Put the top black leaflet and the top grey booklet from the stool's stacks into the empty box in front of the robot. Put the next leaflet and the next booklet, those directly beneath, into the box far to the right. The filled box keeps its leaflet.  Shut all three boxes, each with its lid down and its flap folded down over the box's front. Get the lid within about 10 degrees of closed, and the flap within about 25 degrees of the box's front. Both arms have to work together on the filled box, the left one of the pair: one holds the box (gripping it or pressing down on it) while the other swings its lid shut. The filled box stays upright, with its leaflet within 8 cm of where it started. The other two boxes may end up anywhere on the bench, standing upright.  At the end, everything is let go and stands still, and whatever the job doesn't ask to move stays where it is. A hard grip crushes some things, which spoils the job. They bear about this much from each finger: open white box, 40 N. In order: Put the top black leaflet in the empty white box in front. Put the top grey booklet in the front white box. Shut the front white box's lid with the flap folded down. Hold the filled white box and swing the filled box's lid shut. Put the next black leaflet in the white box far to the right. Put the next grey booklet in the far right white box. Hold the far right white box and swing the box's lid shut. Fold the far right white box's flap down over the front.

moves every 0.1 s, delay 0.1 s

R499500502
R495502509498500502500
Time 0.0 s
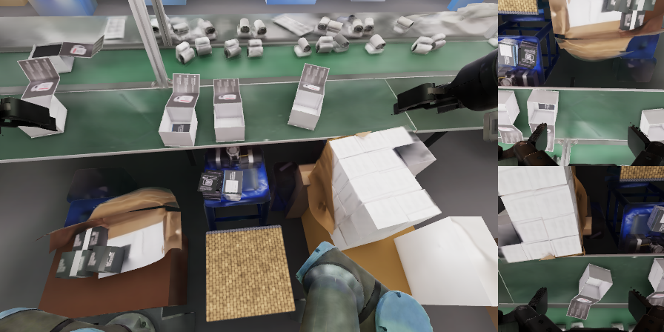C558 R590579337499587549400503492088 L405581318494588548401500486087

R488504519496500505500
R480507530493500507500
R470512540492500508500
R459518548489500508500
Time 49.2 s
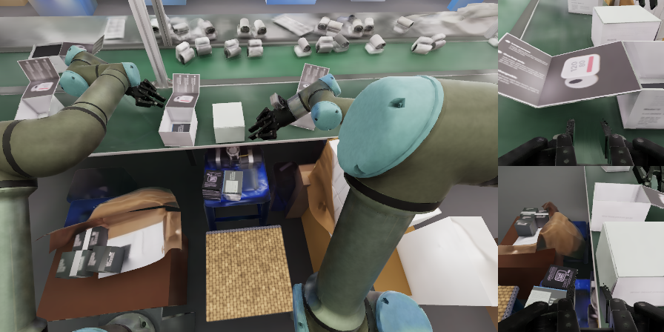C558 R506660385424565491488501599030 L416671429576564502502500400030

R463454500
R489486500
hold
hold
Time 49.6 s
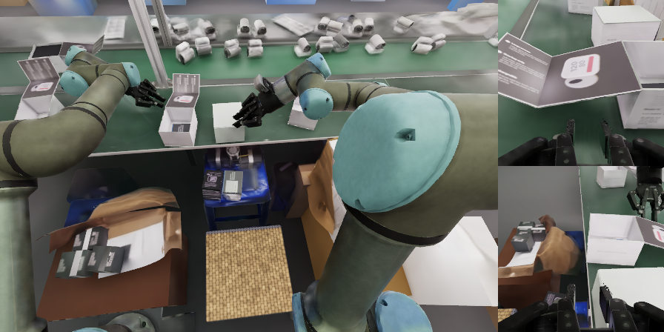C558 R494646384424565492490500600030 L416671429576564502502500400030

hold
R495501502
R480505506500501499500
R458511509500502498500
R437516509500503498500
R425518506500504499500
R419517501500504501500
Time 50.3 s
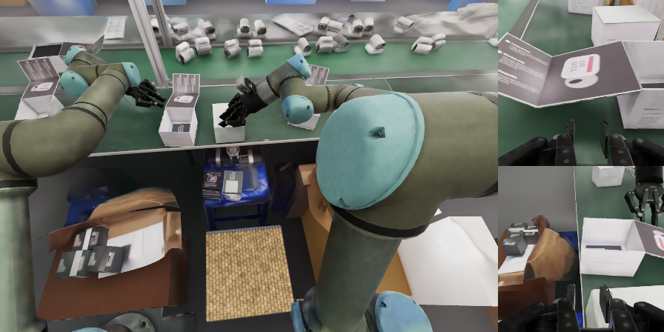C558 R478650387425566495493500600030 L416671429576564502502500400030

R423515495500504501500
R434512492500503502500
R457508493
R480504497
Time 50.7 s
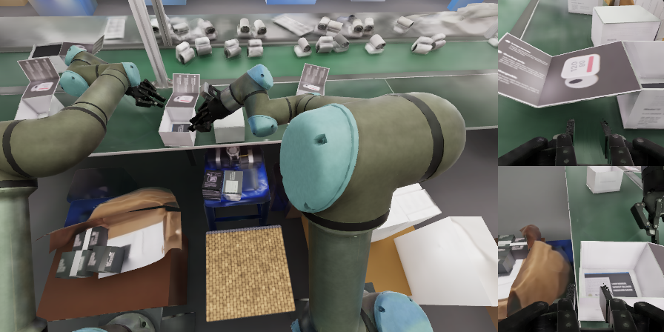C558 R452654385424565498498500600030 L416671429576564502502500400030

R495502499
hold
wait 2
R491510499
R474525498500501500500
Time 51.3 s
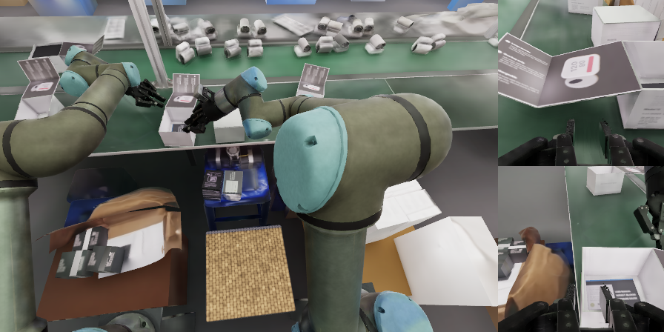C558 R449655384424564499498500600030 L416671429576564502502500400030

R467530497
R478520497
R493506499
hold
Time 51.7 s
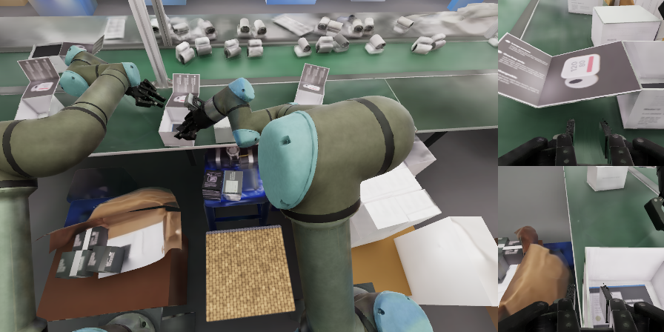C558 R441663383424564499499500600030 L416671429576564502502500400030

hold
hold
R500500500500500500470
R500500500500500500470
R500500500500500500472
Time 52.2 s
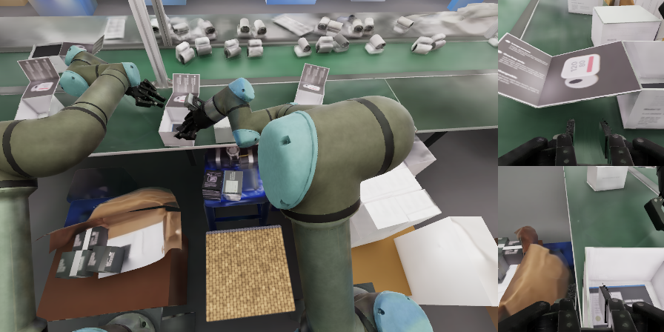C558 R441663383423564499499500600020 L416671429576564502502500400030

R500500500500500500488
hold
hold
L506502499500501500470
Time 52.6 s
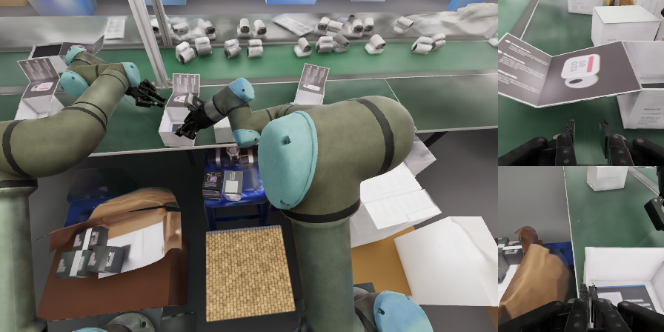C558 R441663383423564499499500600004 L416671429576564502502500400030

L511504498500501500470
L516506498500501500471
L516505498500500500488
L512501499
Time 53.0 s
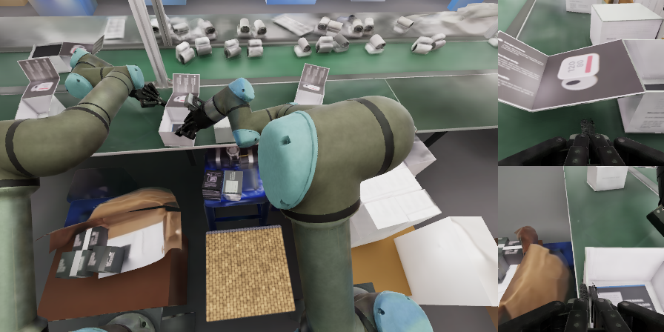C558 R441663383423564499499500600004 L419673429576564501501500400000

L512501498
L513502499
L516503498500501500500
L516503499
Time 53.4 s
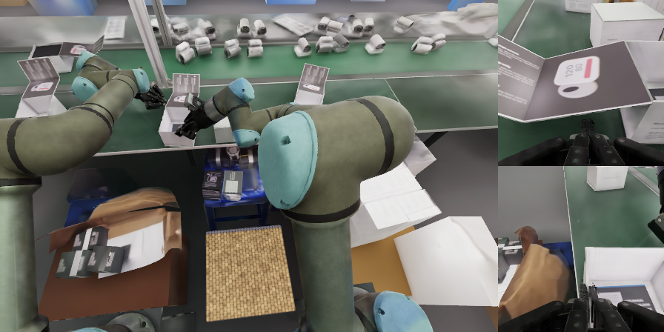C558 R441663383423564499499500600004 L424674428576564501501500400000

L512501499
L507494500
L502485501
L501480502
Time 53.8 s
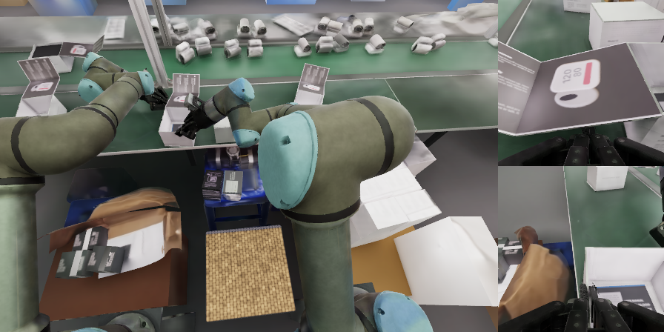C558 R441663383423564499499500600004 L428676428577564500500500400000

L500479503
L500480503
L500480503
L500480503
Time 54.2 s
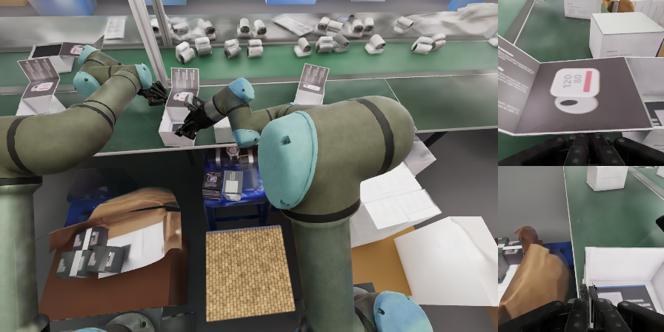C558 R441663383423564499499500600004 L428669429577564500500499400000

L500480503
L500480500
L500480498
L500480496
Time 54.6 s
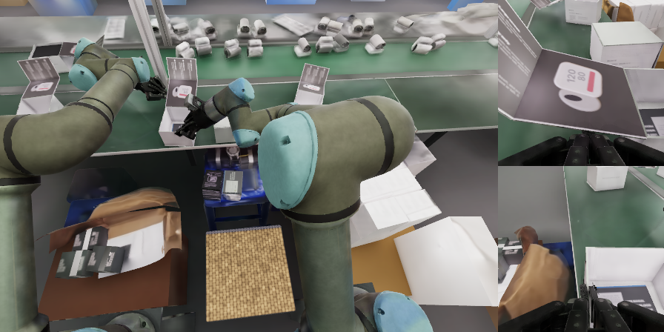C558 R441663383423564499499500600004 L428663429577564500500500400000

L500481496
L500481495
L500481495
L500481495
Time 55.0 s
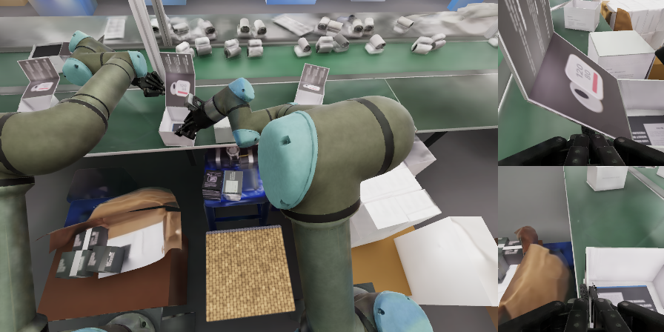C558 R441663383423564499499500600004 L428658428577564500500500400000

L500483493
L499485490
L499486487
L499485488
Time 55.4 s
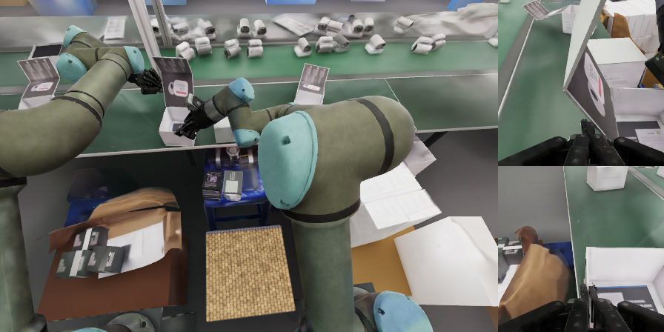C558 R441663383423564499499500600004 L428653426577564500500500400000

L500485488
L500486488
L499486487
L499489490
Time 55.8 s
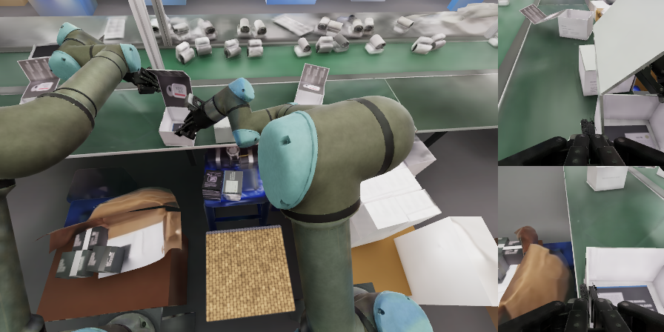C558 R441663383423564499499500600004 L428649421577564500500500400000

L499491489
L500493487
L500492484
L500492484
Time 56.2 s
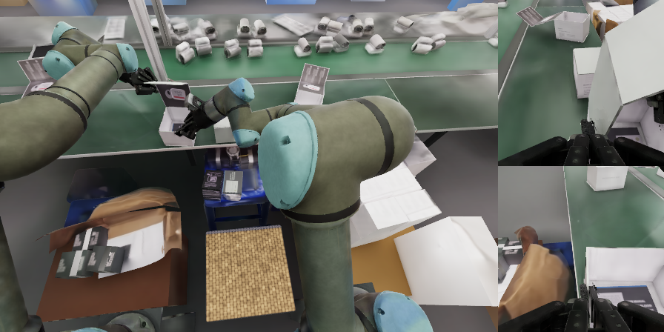C558 R441663383423564499499500600004 L428646416577564500500500400000

L500492484
L500493484
L500493484
L500493484
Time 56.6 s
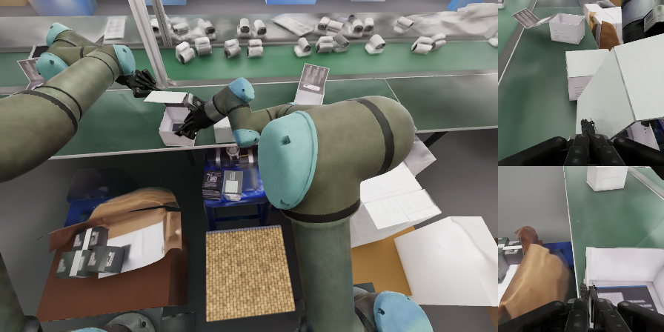C558 R441663383423564499499500600004 L429644411577564500500500400000

L500494490
L500497490
L500500488
L500501483
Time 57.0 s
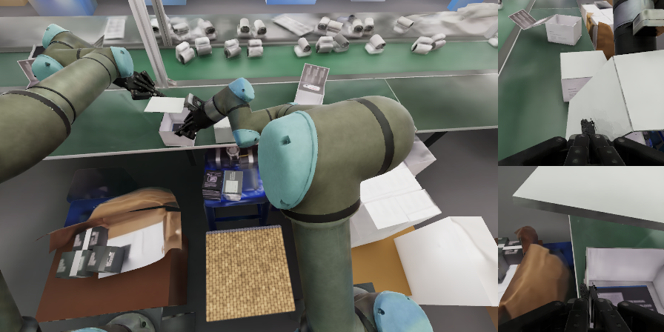C558 R441663383423564499499500600004 L429643407577564500500500400000

L499501483
L499501483
L500501483
L500500486
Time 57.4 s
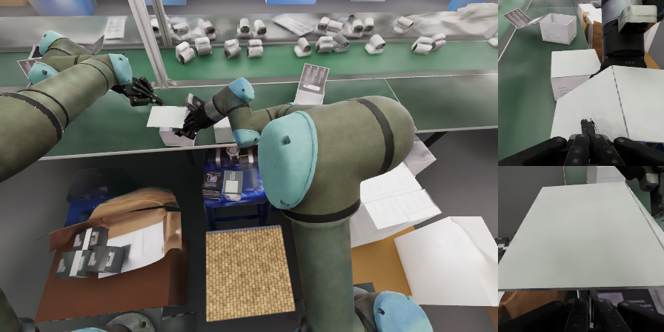C558 R441663383423564499499500600004 L429644401577564500500500400000

R500500500500500500514 L500499491
R500500500500500500511 L499498496
R505496500500500500511 L499499497
R510493500 L499499497
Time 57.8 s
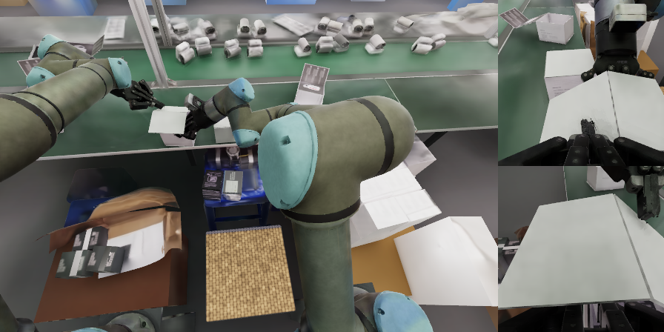C558 R441663383424564499499500600015 L429644398577564500500500400000

R514489500 L500500497
R514488500 L500499497
R514488500 L500500497
R514488500 L500499497
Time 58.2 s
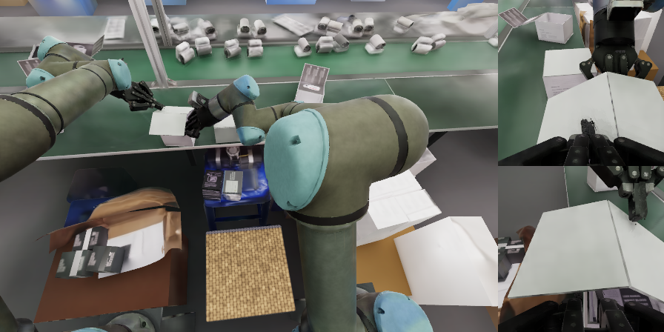C558 R444661383424565499499500600015 L429645397577564500500500400000

R514488500 L500500497
R514488500 L499499497
R511491501 L499499497
R511492501 L499502495
